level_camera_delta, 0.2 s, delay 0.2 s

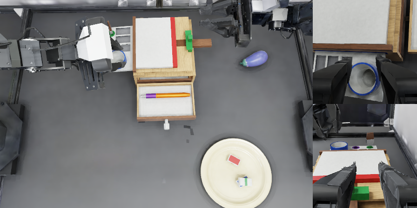R 107 504 377, -100 -1 4, 4 1 100, 26. L -92 532 289, 64 68 36, 14 35 -92, 29. Camera 679, -1 95 30, 100 1 0

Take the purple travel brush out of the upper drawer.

R500500500500500500501 L538504470489493539495
